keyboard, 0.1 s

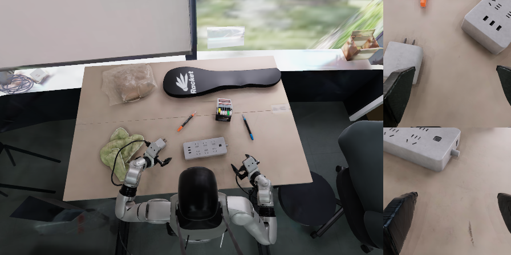R 215 1020 255, -46 50 74, 83 -5 55, 82. L -153 997 289, 57 63 53, 75 -14 -64, 82. Camera 1066, -2 92 39, 100 2 0

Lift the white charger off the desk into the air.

L> a3 w7 k2 e1 j3
